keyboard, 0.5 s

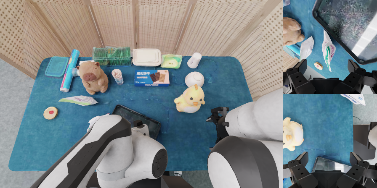R 238 466 32, 1 100 -4, -8 -4 -100, 85. L -142 611 66, -58 74 33, 16 51 -85, 85. Camera 765, 0 93 36, 100 0 0

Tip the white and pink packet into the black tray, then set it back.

-
